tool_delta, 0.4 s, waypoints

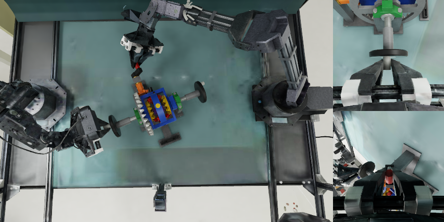R -101 686 286, -41 65 -63, 69 68 25, 13. L -194 677 55, 53 81 24, 39 1 -92, 12. Camera 797, 2 99 16, 100 -2 0

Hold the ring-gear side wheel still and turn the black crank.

R495487498501501498496 L500500500500500500497
